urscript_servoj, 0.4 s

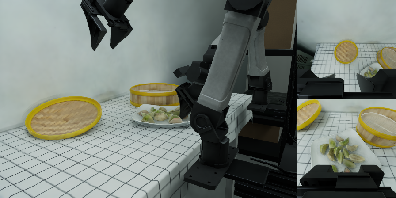R joints 71 111 64 -24 44 62, 211 22 23, 74 -1 -67, 0 -100 2, 24. L joints 0 74 84 -51 1 0, 333 303 290, 75 -2 -66, -1 -100 2, 72. Camera -154 813 303, 54 -81 -24, -83 -55 -1
servoj([1.2352, 1.9341, 1.1212, -0.4267, 0.7747, 1.0900]) # right
rq_move(172) # right
servoj([-0.0009, 1.2961, 1.4671, -0.8944, 0.0190, -0.0026]) # left
rq_move(6) # left

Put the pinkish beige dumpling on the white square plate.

servoj([1.2443, 1.9234, 1.1202, -0.4179, 0.7809, 1.1002]) # right
rq_move(229) # right
rq_move(4) # left
